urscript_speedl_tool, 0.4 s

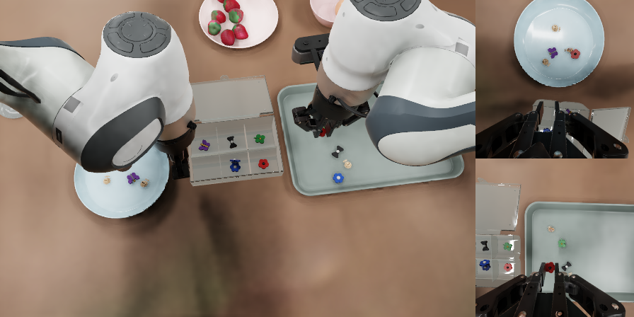R 156 673 320, 1 100 2, 99 -1 15, 19. L -110 678 263, -1 100 -1, -20 1 98, 24. Camera 750, -1 93 36, 100 1 0

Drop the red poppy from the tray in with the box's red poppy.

speedl(in_tool([-0.042, -0.188, 0.001, -0.01, 0.01, 0.03]), a=5) # right
rq_move(255) # right
speedl(in_tool([0.170, 0.016, -0.007, 0.00, 0.01, -0.12]), a=5) # left
rq_move(184) # left
